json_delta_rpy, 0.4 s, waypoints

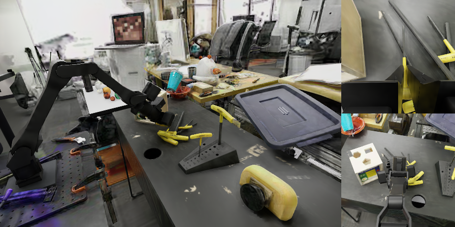R 543 93 40, 65 23 -73, 37 -93 3, 3. Camera 212 -640 464, 41 81 -43, 87 -48 -8

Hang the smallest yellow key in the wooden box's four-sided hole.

{"arm": {"position": {"x": -1.5, "y": 10.8, "z": 73.7}, "rotation": {"roll": -16.1, "pitch": -3.5, "yaw": 16.0}, "grip": 0.00}}
